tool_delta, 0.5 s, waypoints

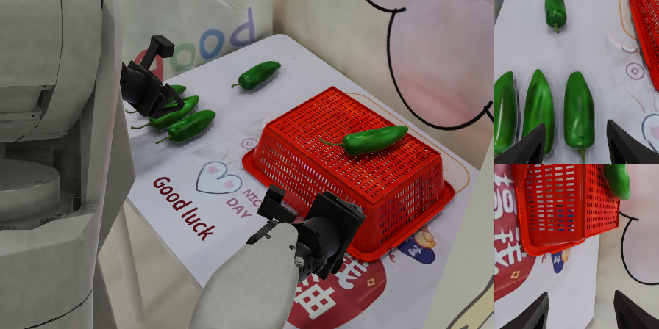R 148 714 606, 52 51 68, 39 -85 34, 53. L -147 763 964, 59 66 47, 63 0 -78, 50. Base. Head 0 62. Camera 870, 0 70 72, 100 0 0

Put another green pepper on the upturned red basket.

R500500500500500500501 L486498572504496496501 B500500500 E500500
